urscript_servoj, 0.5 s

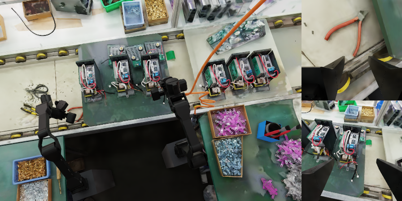R joints 1 70 74 -45 1 -1, 350 -305 353, 75 -1 -66, 1 -100 2, 86. L joints 6 131 100 -63 18 42, 421 292 87, -3 -31 -95, -58 -77 27, 48. Camera -48 -95 1468, 29 -9 -95, -31 -95 0
servoj([0.0105, 1.2152, 1.2849, -0.7862, 0.0160, -0.0185]) # right
rq_move(0) # right
servoj([0.0969, 2.2787, 1.7533, -1.1080, 0.3133, 0.7296]) # left
rq_move(112) # left

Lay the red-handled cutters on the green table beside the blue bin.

servoj([0.0248, 2.4292, 1.8754, -1.1030, 0.3585, 0.7199]) # left
rq_move(113) # left
